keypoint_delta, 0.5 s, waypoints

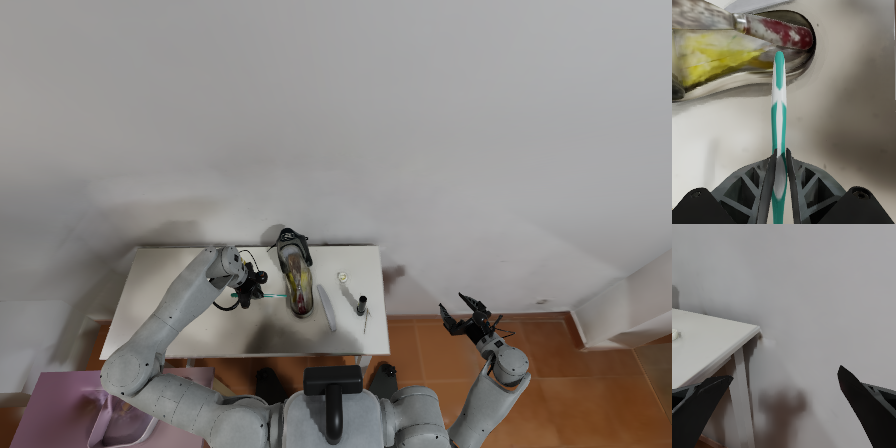R 406 1087 455, -40 28 88, 91 -1 42, 82. L -225 1087 470, 29 96 5, 7 3 -100, 10. Camera 1212, 2 82 57, 100 -2 0

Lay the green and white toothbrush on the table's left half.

L296524479503496557483496529
